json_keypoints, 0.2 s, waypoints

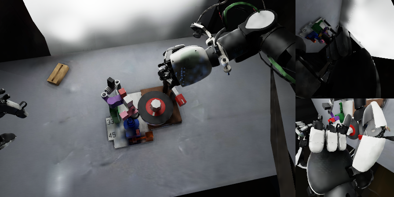R 539 -117 158, 16 7 -98, 32 -95 -1, 33, tips 43 103 69, 46 45 74, 27 74 4, 40 74 -9, 51 73 -27. L 414 314 191, -20 -64 -74, 79 -56 26, 40, tips 34 -106 71, 35 -39 73, 12 -75 5, 24 -77 -10, 38 -77 -26. Camera 224 18 640, 42 -7 -90, -16 -99 0
{"right": {"points": [519.4, -124.7, 276.0, 530.3, -91.4, 158.2, 547.4, -141.8, 157.6], "thumb": [42.9, 103.1, 69.2], "index": [45.6, 44.6, 74.1], "middle": [26.8, 74.3, 4.5], "ring": [40.2, 74.3, -9.0], "little": [51.4, 72.9, -27.0]}, "left": {"points": [438.4, 390.0, 280.4, 437.7, 296.9, 198.9, 390.0, 330.5, 183.3], "thumb": [34.2, -105.6, 71.0], "index": [35.0, -39.2, 72.6], "middle": [12.3, -74.6, 4.9], "ring": [24.2, -76.5, -9.6], "little": [38.1, -77.5, -25.8]}}

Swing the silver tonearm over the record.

{"right": {"points": [512.4, -107.2, 260.4, 522.1, -70.9, 142.5, 541.3, -127.4, 141.8], "thumb": [42.9, 102.9, 69.2], "index": [45.6, 44.7, 74.1]}, "left": {"points": [438.4, 390.2, 280.3, 437.3, 297.6, 198.6, 390.7, 330.2, 183.4], "thumb": [34.2, -105.4, 71.0], "index": [35.0, -39.1, 72.6], "little": [38.0, -77.5, -25.9]}}
